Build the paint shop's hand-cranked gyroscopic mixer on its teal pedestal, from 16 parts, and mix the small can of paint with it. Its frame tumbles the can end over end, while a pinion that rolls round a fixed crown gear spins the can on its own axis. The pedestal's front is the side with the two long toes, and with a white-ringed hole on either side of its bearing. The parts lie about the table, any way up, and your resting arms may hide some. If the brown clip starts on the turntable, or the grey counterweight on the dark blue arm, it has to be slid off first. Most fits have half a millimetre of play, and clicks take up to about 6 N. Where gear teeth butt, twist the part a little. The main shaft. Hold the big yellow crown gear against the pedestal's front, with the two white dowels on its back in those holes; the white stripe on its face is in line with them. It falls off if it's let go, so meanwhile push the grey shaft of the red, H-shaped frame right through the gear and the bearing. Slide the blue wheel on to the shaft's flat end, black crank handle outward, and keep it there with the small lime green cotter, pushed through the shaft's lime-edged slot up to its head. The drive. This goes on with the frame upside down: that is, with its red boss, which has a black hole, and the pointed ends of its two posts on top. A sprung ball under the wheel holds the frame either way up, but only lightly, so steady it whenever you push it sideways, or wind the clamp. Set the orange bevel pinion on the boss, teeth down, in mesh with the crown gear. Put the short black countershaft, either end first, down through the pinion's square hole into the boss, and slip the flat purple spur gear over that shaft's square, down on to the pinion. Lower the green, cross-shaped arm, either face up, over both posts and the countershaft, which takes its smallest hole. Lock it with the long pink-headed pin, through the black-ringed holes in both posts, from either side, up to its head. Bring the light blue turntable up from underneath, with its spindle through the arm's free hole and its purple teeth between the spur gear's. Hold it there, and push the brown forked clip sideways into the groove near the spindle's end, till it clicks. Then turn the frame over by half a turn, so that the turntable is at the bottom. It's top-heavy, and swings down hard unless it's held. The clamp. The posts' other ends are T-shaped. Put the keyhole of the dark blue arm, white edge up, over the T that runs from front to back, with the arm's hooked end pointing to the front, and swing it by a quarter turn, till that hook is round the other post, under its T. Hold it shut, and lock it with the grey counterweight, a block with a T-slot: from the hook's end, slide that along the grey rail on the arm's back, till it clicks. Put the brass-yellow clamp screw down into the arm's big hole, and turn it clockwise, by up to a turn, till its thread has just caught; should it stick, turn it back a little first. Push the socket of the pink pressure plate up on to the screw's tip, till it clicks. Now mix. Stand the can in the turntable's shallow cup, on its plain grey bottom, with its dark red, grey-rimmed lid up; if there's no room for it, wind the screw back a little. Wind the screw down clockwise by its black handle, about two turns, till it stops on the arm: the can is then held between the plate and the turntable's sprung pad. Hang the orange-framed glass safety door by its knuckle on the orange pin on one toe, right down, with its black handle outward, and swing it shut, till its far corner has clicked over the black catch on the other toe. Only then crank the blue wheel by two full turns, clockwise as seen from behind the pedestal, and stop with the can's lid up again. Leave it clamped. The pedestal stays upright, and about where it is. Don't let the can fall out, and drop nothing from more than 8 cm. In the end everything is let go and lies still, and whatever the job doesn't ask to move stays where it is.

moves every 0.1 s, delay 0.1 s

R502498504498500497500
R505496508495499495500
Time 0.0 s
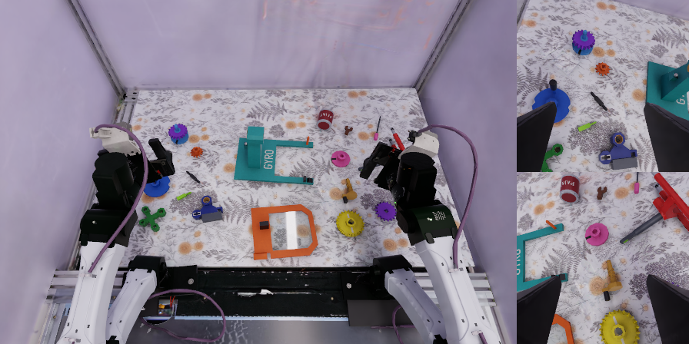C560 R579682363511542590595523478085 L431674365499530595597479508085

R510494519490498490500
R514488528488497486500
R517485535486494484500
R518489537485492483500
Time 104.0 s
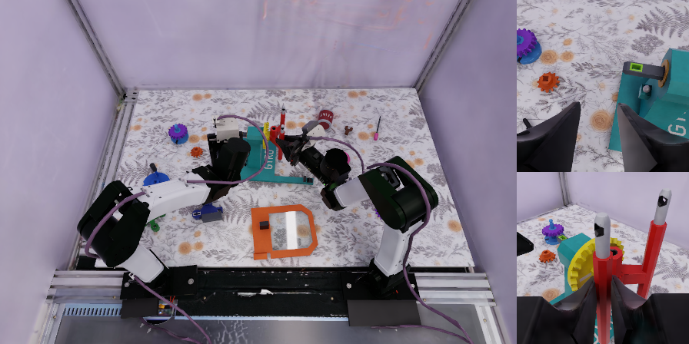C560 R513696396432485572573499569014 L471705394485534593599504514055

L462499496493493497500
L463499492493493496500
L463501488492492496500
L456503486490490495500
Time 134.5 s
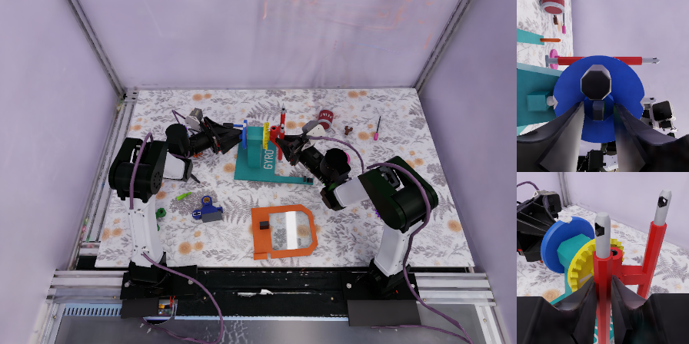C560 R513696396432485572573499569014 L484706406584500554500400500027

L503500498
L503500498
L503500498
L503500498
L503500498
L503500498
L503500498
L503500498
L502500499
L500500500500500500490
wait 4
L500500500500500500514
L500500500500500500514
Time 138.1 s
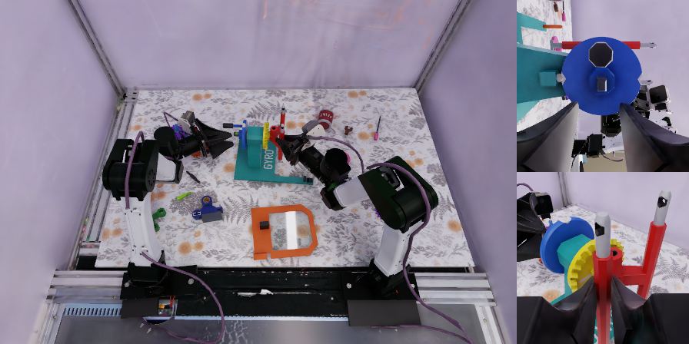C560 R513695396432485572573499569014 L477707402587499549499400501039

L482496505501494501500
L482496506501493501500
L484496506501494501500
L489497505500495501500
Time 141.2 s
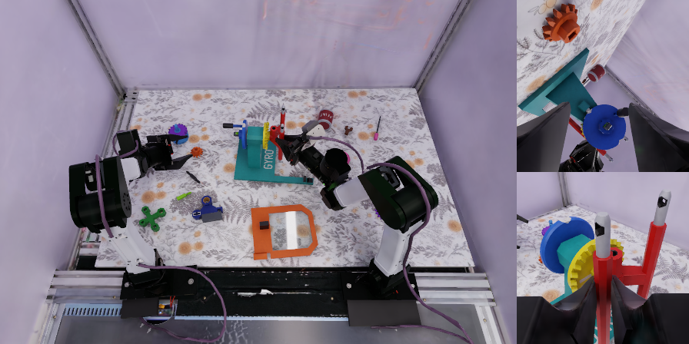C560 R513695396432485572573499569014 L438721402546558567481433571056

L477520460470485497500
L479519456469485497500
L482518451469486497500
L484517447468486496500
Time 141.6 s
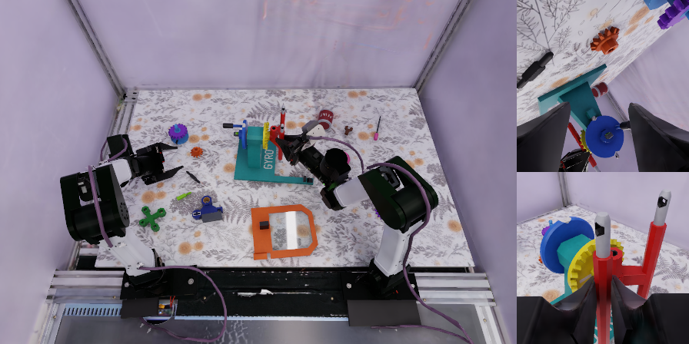C560 R513695396432485572573499569014 L431725392538573557471451582056

L487515444468487496500
L490513444469487496500
L495511453474490496500
L498508458477491496500
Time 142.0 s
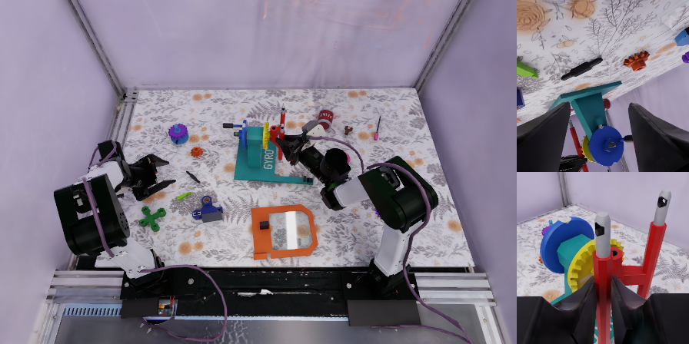C560 R513695396432485572573499569014 L426727380533585542461472588056

L500507463480492495500
L500505466482493495500
L500504470484493496500
L501503473486494496500
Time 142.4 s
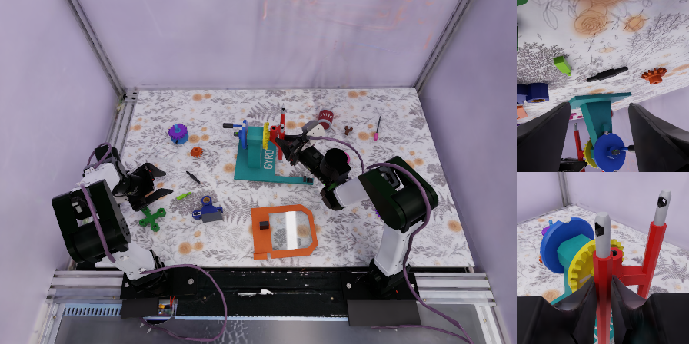C560 R513695396432485572573499569014 L426728372532589532457484589056

L501502477487495496500
L501502482490495496500
L502502483490495497500
L502501485491496497500
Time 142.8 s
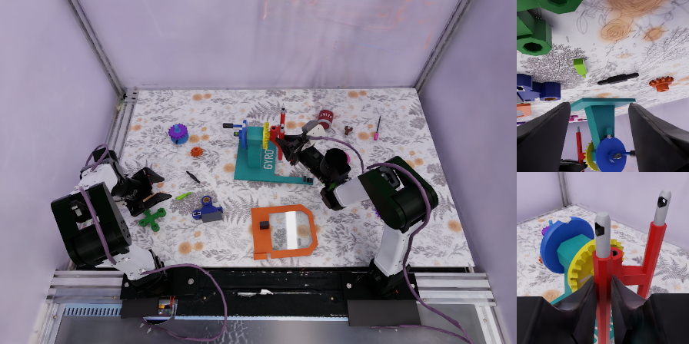C560 R513695396432485572573499569014 L425728368532591527455489589056

L502500484491495497500
L502500483491495496500
L501500486492495497500
L501501489493496497500
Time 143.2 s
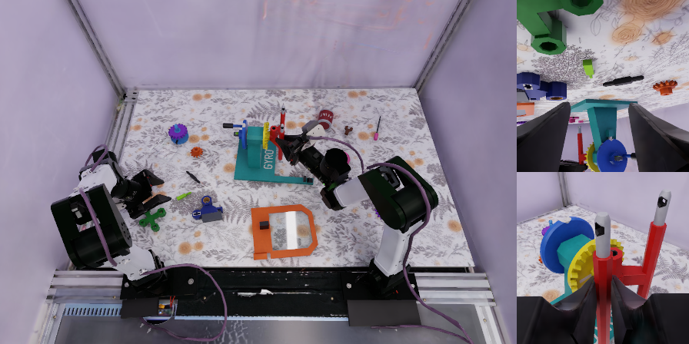C560 R513695396432485572573499569014 L425728366531592524454492588056

L502502491494497497500
L503502492494497497500
L503501493495497497500
L502501493495497497500
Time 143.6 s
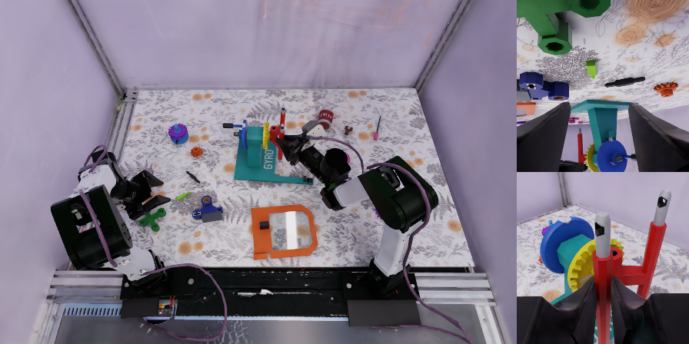C560 R513695396432485572573499569014 L425728365531592523454494588056

L502501494496497497500
L501501496497498497500
L501501498498498498500
hold
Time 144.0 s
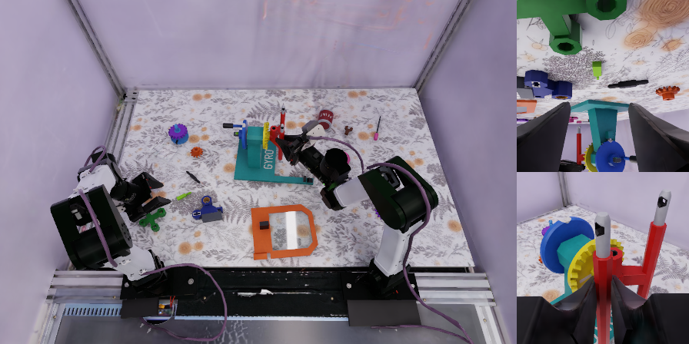C560 R513695396432485572573499569014 L425728364532592521451497587056

hold
hold
hold
L505507502500501499485
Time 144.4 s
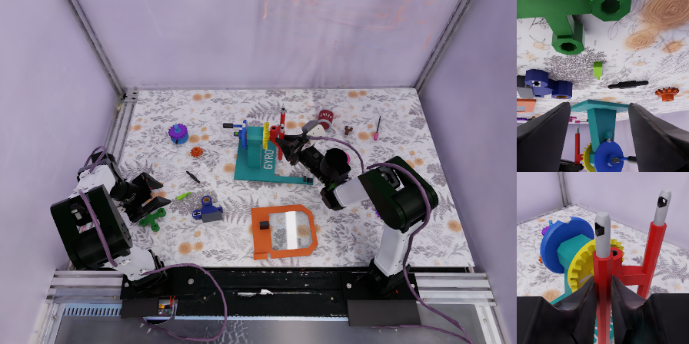C560 R513695396432485572573499569014 L425728364532592521451498587056

L509513504500501499485
L513521506501502499489
L515523509
L514521511503502499500
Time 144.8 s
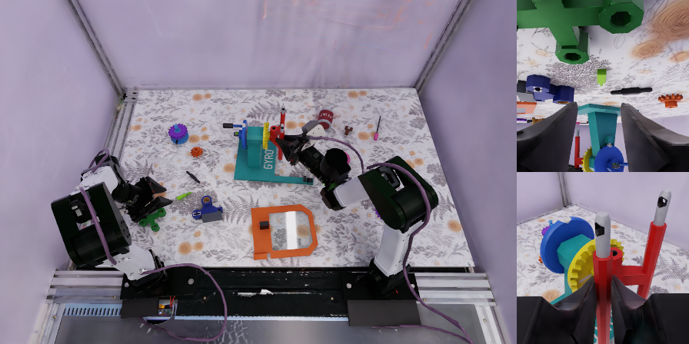C560 R513695396432485572573499569014 L427732363534592519450501587041

L509513512504501500500
L506511512504501500500
L506509511503501501500
L507510509
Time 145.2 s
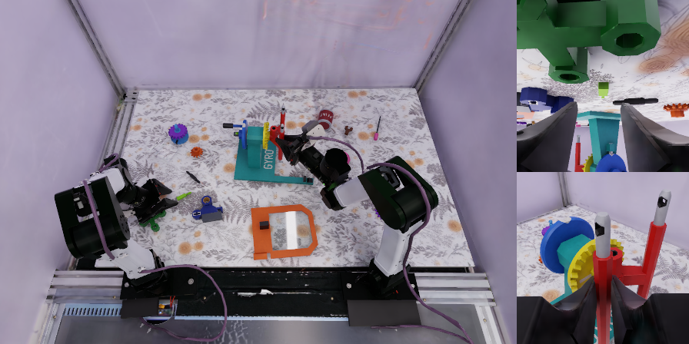C560 R513695396432485572573499569014 L429737365534592519451500587041

L508511507
L506509506
L505509506
L505509506
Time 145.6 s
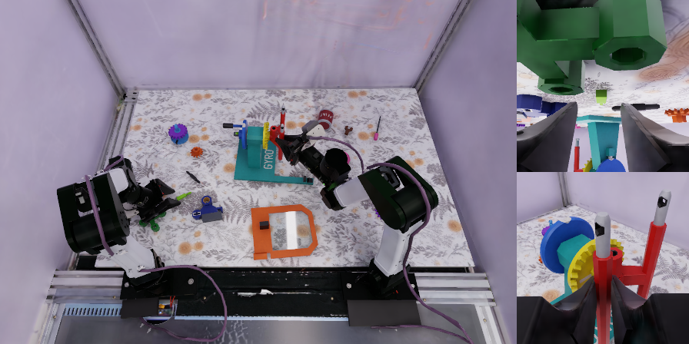C560 R513695396432485572573499569014 L431739366534592519451500587041

L505508505
L505506504
L504504503
L503503503
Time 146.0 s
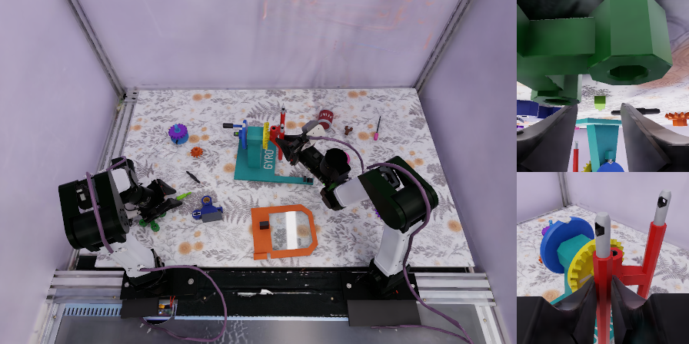C560 R513695396432485572573499569014 L431741367534592520451500587041

L503502502
L503502502
L503502501
L501502501
